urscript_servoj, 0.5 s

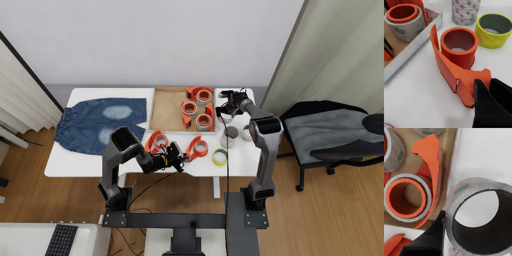R joints 10 116 -79 3 41 0, 434 -221 127, 24 7 -97, 14 -99 -4, 93. L joints -51 116 -21 8 -56 3, 199 6 87, 40 -72 -57, -87 -49 0, 12. Camera -163 -19 1061, 48 -1 -88, 0 -100 1
servoj([0.1765, 2.0173, -1.3707, 0.0519, 0.7129, 0.0036]) # right
rq_move(18) # right
servoj([-0.8908, 2.0211, -0.3588, 0.1407, -0.9851, 0.0566]) # left
rq_move(224) # left

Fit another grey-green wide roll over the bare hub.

servoj([0.4546, 1.7113, -0.9932, 0.2033, 0.5284, -0.2417]) # right
rq_move(78) # right
rq_move(225) # left
